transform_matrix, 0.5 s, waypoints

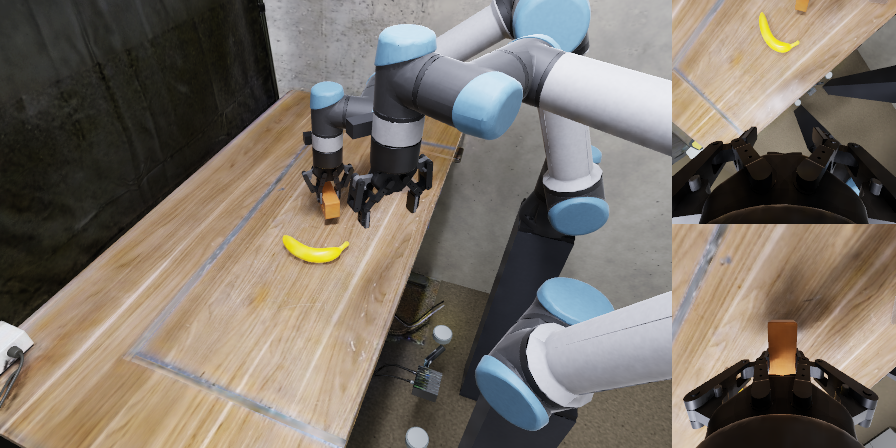R 562 -46 72, 0 0 -100, -79 -61 0, 34. L 326 248 304, 0 0 -100, -67 -74 0, 85. Camera 191 826 790, 28 -70 -65, -93 -37 0
right matrix: 0.607 -0.795 -0.004 0.562 -0.795 -0.607 0.000 -0.046 -0.003 0.004 -1.000 0.072; gripper: 0.034
left matrix: 0.739 -0.674 0.002 0.326 -0.674 -0.739 -0.003 0.248 0.003 0.001 -1.000 0.304; gripper: 0.085

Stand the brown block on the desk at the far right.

right matrix: 0.607 -0.794 -0.009 0.716 -0.795 -0.607 -0.001 -0.188 -0.005 0.008 -1.000 0.070; gripper: 0.021
